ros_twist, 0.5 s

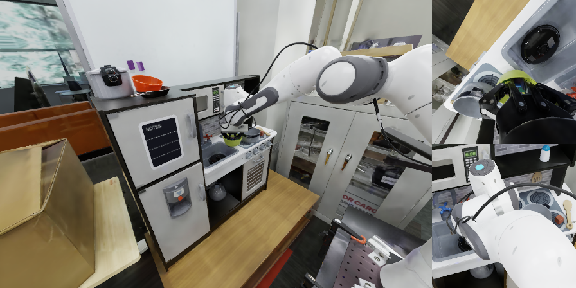R 787 -163 30, 16 -17 -97, 73 68 0, 24. Camera 204 456 479, 67 -56 -48, -66 -75 -5

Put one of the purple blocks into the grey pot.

twist: {linear: {x: -0.007, y: 0.004, z: 0.017}, angular: {x: 0.00, y: 0.00, z: 0.00}}
gripper: {position: 0.000}
